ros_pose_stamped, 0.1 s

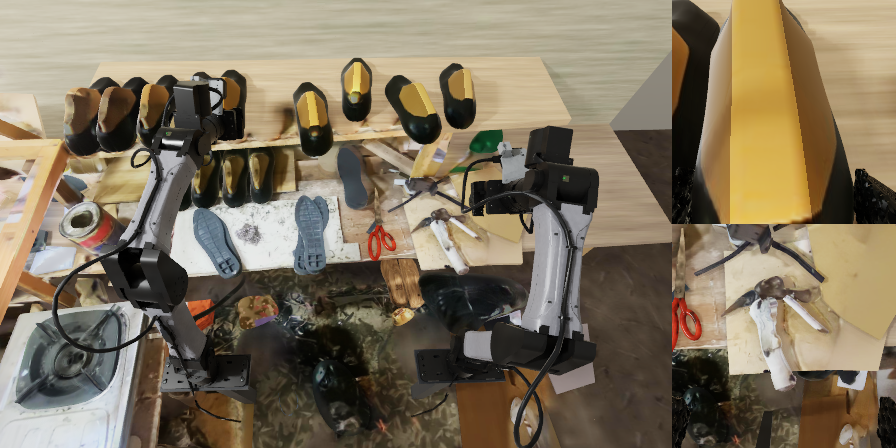R 275 -351 311, 49 0 -87, 1 -100 1, 94. L 525 249 330, 86 -5 -52, -6 -100 -2, 76. Camera -162 -3 952, 52 -1 -85, -3 -100 0
right_pose: {position: {x: 0.2748, y: -0.3510, z: 0.3109}, orientation: {x: 0.967, y: 0.008, z: 0.255, w: 0.004}}
right_gripper: {position: 0.0940}
left_pose: {position: {x: 0.5247, y: 0.2493, z: 0.3304}, orientation: {x: 0.870, y: -0.033, z: 0.492, w: 0.008}}
left_gripper: {position: 0.0758}

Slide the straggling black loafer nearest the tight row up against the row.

left_pose: {position: {x: 0.5266, y: 0.2369, z: 0.3244}, orientation: {x: 0.870, y: -0.057, z: 0.489, w: 0.029}}
left_gripper: {position: 0.0555}
